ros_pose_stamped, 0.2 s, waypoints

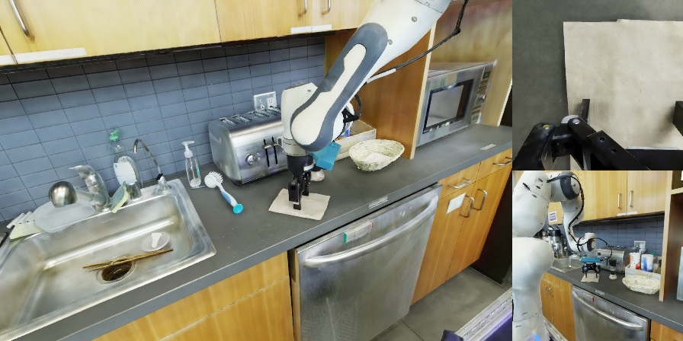R 537 216 4, 0 0 -100, -60 80 0, 78. Camera -3 598 439, 82 -37 -43, -46 -88 -11
pose: {position: {x: 0.5368, y: 0.2160, z: 0.0036}, orientation: {x: 0.314, y: -0.949, z: -0.001, w: 0.000}}
gripper: {position: 0.0776}

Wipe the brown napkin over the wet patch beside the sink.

pose: {position: {x: 0.5290, y: 0.2287, z: -0.0045}, orientation: {x: 0.307, y: -0.952, z: -0.001, w: 0.001}}
gripper: {position: 0.0779}
